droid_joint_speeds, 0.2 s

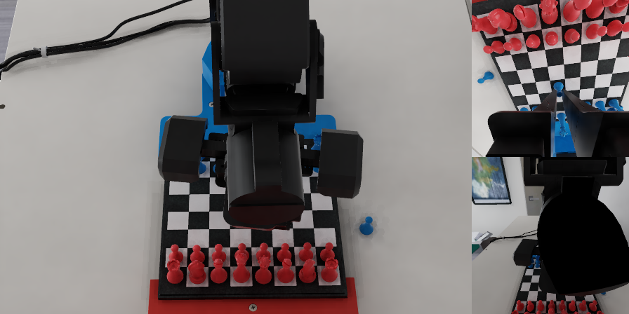R joints 0 87 38 -49 -2 9, 181 7 46, -12 4 -99, -16 -99 -2, 6. Camera 582 -33 659, -58 2 -81, 3 100 0

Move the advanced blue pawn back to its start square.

[0.00, -0.11, 0.09, -0.21, 0.00, 0.01, 0.96]
